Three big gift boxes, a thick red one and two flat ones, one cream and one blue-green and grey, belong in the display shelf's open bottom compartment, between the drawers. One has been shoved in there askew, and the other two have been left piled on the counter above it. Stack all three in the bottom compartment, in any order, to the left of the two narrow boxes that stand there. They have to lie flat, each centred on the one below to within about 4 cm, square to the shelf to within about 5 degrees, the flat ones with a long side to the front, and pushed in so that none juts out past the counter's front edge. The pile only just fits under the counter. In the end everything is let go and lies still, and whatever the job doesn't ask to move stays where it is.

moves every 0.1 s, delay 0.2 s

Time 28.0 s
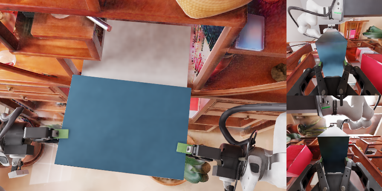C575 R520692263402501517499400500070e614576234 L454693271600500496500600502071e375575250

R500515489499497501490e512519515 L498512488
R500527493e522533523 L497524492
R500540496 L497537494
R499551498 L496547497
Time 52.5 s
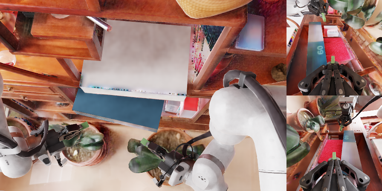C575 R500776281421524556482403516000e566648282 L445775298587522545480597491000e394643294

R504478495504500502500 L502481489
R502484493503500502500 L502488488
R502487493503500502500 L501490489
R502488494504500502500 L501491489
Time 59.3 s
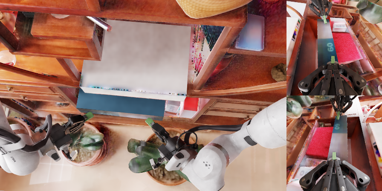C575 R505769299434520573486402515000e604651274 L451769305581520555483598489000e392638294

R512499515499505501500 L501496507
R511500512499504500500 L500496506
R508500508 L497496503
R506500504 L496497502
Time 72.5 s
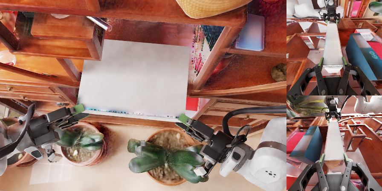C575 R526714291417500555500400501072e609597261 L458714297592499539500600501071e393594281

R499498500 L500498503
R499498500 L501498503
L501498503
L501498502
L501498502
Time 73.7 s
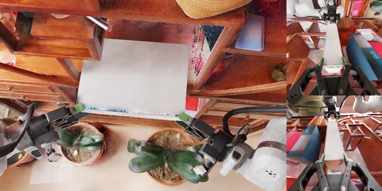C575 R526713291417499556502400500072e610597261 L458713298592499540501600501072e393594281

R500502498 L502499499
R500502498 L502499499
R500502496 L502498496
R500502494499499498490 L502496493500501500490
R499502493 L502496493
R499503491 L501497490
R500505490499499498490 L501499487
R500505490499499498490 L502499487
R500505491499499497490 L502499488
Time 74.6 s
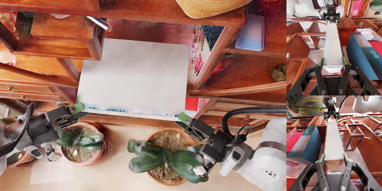C575 R526713291417499556502400500071e609597261 L458713298592499539501600501071e393593281

R500505492499499497490 L502499488
R500505493499499497490 L502500489
R501506493 L502500489
R501506494 L502500489
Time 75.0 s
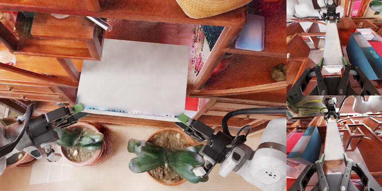C575 R526713290417499556502400501071e609597261 L458713297592499539500600502071e393593281

R501506494 L502500490
R501506495 L502500491
R500506496 L502500492
R500506497 L502500493
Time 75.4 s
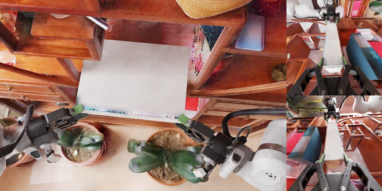C575 R526712289417499556502400501071e609596261 L458713297592499539500600502071e393593281

R500506498 L502500493
R500506499 L502500494
R500506499 L502500494
R500505499 L502500494
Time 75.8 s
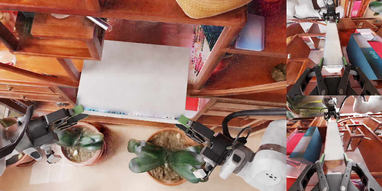C575 R526713289417500556501400502071e609596260 L458713296592499539500600502072e393593281

R500505500 L502500495
R501504500 L502499495
R501503501 L502499496
R501503501 L502499496
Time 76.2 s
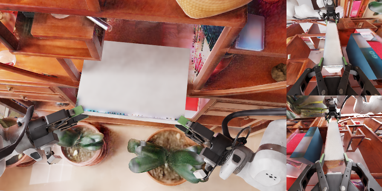C575 R526713288416501555500400502072e609596261 L458713296592499539500600502072e393593281

R501502501 L501499497
R501502502 L501499497
R501501502 L501499498
R501500503 L501498498
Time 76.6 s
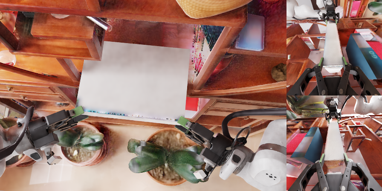C575 R525714288416502554499400502072e609596261 L458714295592500539499600503072e393593281

R501500503 L501498498
R501500503 L501498498
R501500503 L501498498
R501500503 L501498498
R501500503 L501498499
R501500503
R501500503
R501500503
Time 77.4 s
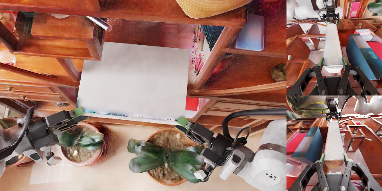C575 R526714288416502554499400502072e609596261 L458714295592500539499600503071e393593281

R501500503
R501500503501500501520 L501498500499500498519
R501500503501500501520 L501498500499500498519
R500500503501500501520 L501498500499500498519
R501500502500501501512 L497500505499499499514
R504500502 L491504510499497501505
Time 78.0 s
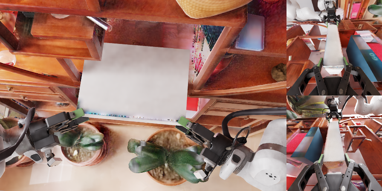C575 R525714288416502553499400501088e608596261 L460712292593497536502600502085e393593281

R506500502 L489507512499497502500
R506500502 L490507511500497503500
R506500502 L491506510500498502500
R505500501 L494505508
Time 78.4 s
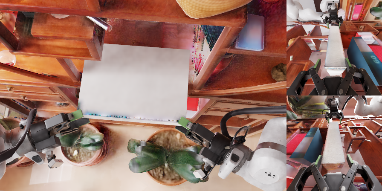C575 R524714288415502553499400501091e608596261 L460712293593497537503600501090e393594281

R503500501 L497504505
L499503502
L500502500
R499501511 L501502512500498501500
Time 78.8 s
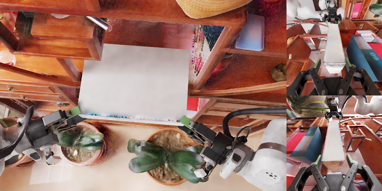C575 R526714289416501555499400501091e609596261 L458713295592498538502600502090e393594281

R500501524499502501500 L502502524500497501500
R501502534500503501500 L504502532500497501500
R500502538500504500500 L506501532500498500500
R498502535499503500500 L506500528
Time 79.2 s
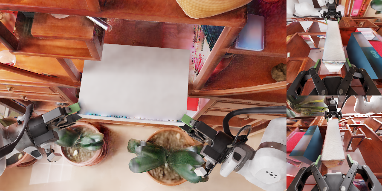C575 R527714293417501556500400501091e609596261 L457713300591498542501600502090e393594281

R496502525 L506500518
R496503521 L505501514499500501500
R496504518499501499500 L506502512
R496505518 L506501512
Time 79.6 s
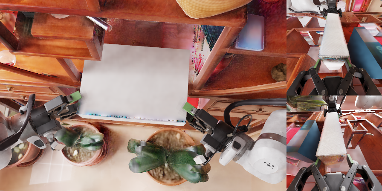C575 R528713301419499559501400500091e608596261 L458713308590498544502600502090e394594282

R495505517 L506501511
R494505516 L506501510500501501500
R494506515498500499500 L506501510
R494506515 L506501510
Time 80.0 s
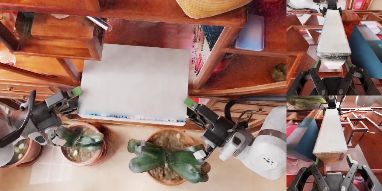C575 R529713304420499560501400499091e608596261 L458713311589498545502600501090e394594282

R494507513 L506501508
R494507510 L506502505
R494507508 L506502502
R494507506 L506502500
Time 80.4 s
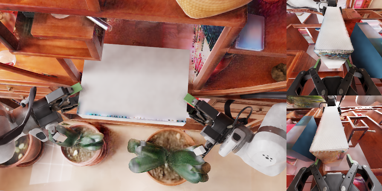C575 R529712306420498560501400499091e608596261 L458713314589497546502600502090e394594282

R494507506 L506502500
R494506504 L506502500
R496504503 L506501500
R498502501 L504500500
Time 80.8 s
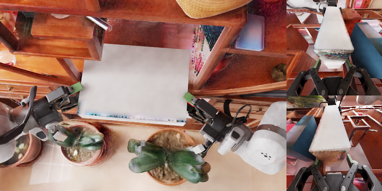C575 R528714308420500560500400500091e607596262 L459713314589498545502600501090e395594282

hold
hold
hold
hold
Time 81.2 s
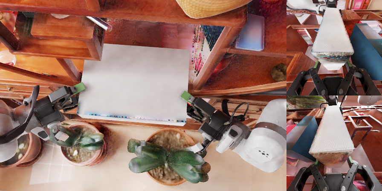C575 R527714308420501559500400501091e606596263 L460714314590498544501600501090e396594282

hold
hold
hold
hold
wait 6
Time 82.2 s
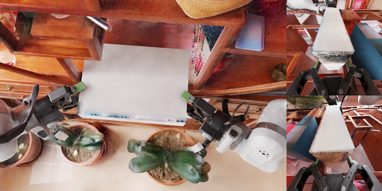C575 R528714308420501560500400501091e606596262 L460713314590498544501600501090e396593282

hold
R499500499500501500460 L499500499500499500460
R500500499500501500460 L499500500500499500460
R500500500500501500460 L499500500500499500460
R500499500500501500460 L499500501500499500460
R499498501501500500460 L500498501501499500460
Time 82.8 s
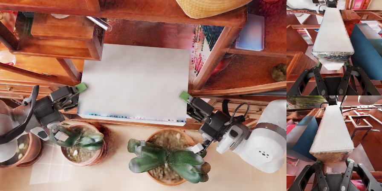C575 R528715308420502560500400502072e607596262 L460714314590499544501600501072e396593282

R499498501501500500460 L500498501501499500460
R499498501501500500460 L500498501501500500460
R499498501 L500498501
R499498501 L500498501
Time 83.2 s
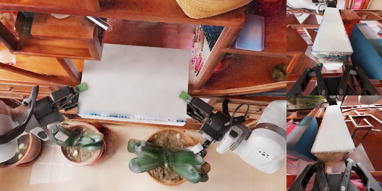C575 R528715308420502560500400502071e607596262 L460714314589499545501600501072e396593282

R499498501
R499498501
R499492500 L500494500
R499487499501501501490 L500489499501499500490
R499482497 L500485496
R499477494 L500481493
R499477479502495501490 L500481478501506500490
R498478466502489501490 L501483465501512500490
R498481464502487501490 L501485463502514500490
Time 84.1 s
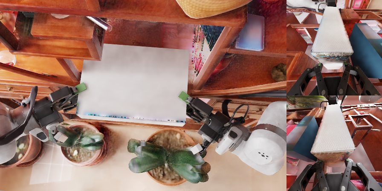C575 R527713306420502560500400503072e607595261 L459711311589500545500600500072e396591280

R498482457502483501490 L501487457502517499490
R498483454502481501490 L501489453502519499490
R499484460502483501490 L501490457501517499490
R499485458501482501490 L501491454501518499490
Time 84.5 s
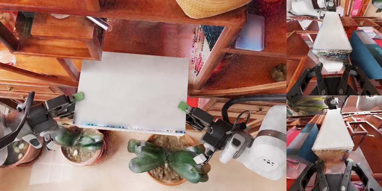C575 R525712296414501551500400502072e607593260 L458710302594500534500600500072e395589279

R499486454501481501490 L500491451501519499490
R499486462501484501490 L501492459501516499490
R499488461500485500490 L500494458501515499490e497497497
R499490460500485500490 L500496457501515499490e497499498
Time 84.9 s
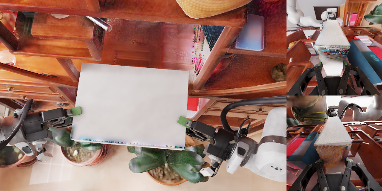C575 R524711284408500539501400501072e607592259 L457709290598500521500600500072e395588278

R499491456500484500490 L500497453501516499490
R498492453500483500490 L499498452501515499490
R498496463501486500490 L499502462502512499490
R499500473501490500490 L499506472502509498490
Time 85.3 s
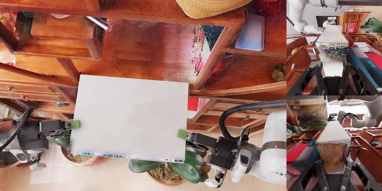C575 R523711274404500530501400502072e607592259 L457709280600501510500600499072e394588278

R497508483501493500490 L497513481502506498490
R494516486501495500490 L494521486502505498490
R487528489501496500490 L488532488502505498490
R482538491502497500490 L482542491503505499490
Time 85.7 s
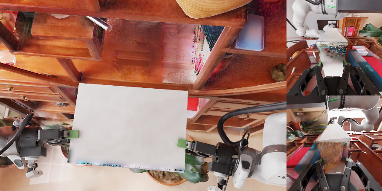C575 R522713270403500525500400503072e607595261 L456711275600500506500600499072e392591279

R483533494 L483537492503505499490
R480538496502499501490 L480542493503504499490
R478540497502500501490 L478544494502504498490
R482532498 L482537494502504498490
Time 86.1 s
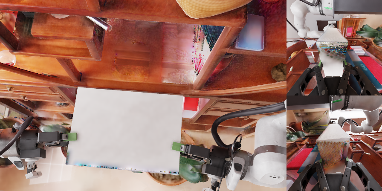C575 R519721269403500526500400502072e608603265 L452719275600501506499600499072e390598283

R482532498 L482537493502504498490e480542509
R484530499502500500490 L483534492502504498490e481540507
R484527500 L484532492503504498490
R487522500 L487527492503504498490
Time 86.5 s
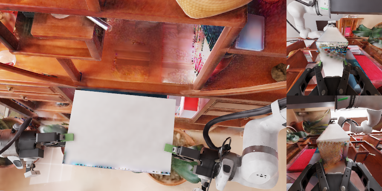C575 R514730268404500527500400503072e609615270 L448729276600501505499600499072e386607286

R490520500502500500490 L490524491503504498490
R493517499 L492521491502504498490
R494514499501501500490 L494519491502504498490
R495513499 L494517491502504498490
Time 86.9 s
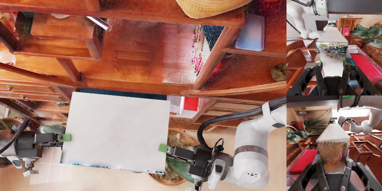C575 R511736269404500528500400502072e608622272 L444735276600501506499600499072e383613286

R495510499 L495515490502504498490
R496509499502501500490 L496514491502504498490
R497509499e504514500 L497514491502504498490
R498509499502501500490 L497514491503504498490
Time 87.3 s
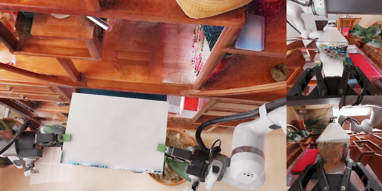C575 R510740270405500530500400502072e608627273 L443738277600501506499600499071e382617287

R498507499 L498512490503504498490
R499504498 L498509490502504498490
R499502498 L499507490502504497490
L499505490502504497490
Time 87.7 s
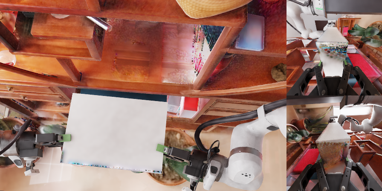C575 R510742270405500531500400502072e609629273 L443740277600501506499600499072e382619287

L499504490502504497490
R500498498 L499503490502504498490
R500498499 L500503490502503498490
R501497499 L500501492501502498490
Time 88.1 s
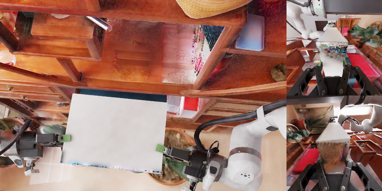C575 R509742269405501531500400502072e609630273 L443741276600501504499600500072e381620288

R501497500 L501500495
R501496500 L501499497
R501496500 L501498500
R500496499 L500497501
